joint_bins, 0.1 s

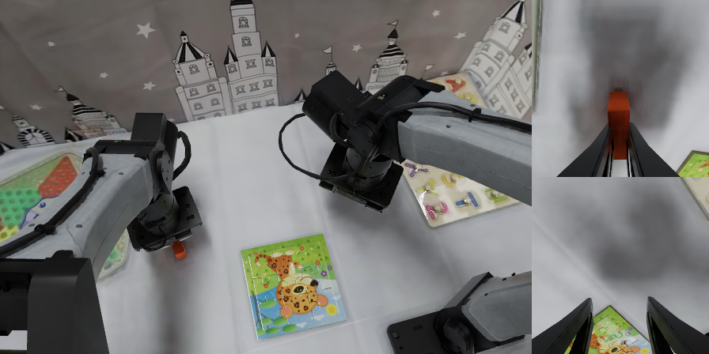R joints 26 85 57 -59 5 67, 235 -134 80, 8 -6 -99, -66 -75 -1, 50. L joints -16 93 54 -52 0 -25, 252 160 33, -1 0 -100, 17 -98 0, 15. Camera 7 67 684, 43 -11 -90, -25 -97 0

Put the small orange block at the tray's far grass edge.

110 131 131 126 125 125 131 128 127 128 127 128 128 5
